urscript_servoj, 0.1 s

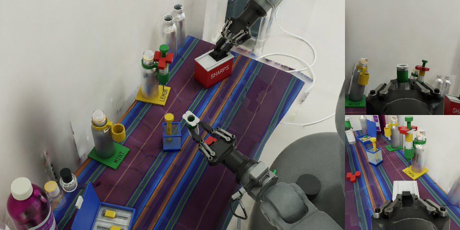R joints -1 16 -59 82 55 8 -44, 487 -289 99, 36 73 -58, 90 -44 0, 18. L joints 87 -69 -3 -113 -16 -16 -11, 413 40 166, 94 -34 3, -34 -91 23, 25. Camera 141 676 1068, 29 -55 -78, -89 -46 0
servoj([-0.0244, 0.2719, -1.0338, 1.4226, 0.9650, 0.1463, -0.7756]) # right
rq_move(208) # right
servoj([1.5232, -1.1985, -0.0445, -1.9664, -0.2790, -0.2779, -0.1834]) # left
rq_move(189) # left

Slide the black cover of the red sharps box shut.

servoj([-0.0280, 0.2633, -1.0348, 1.4164, 0.9704, 0.1570, -0.7857]) # right
rq_move(255) # right
rq_move(255) # left
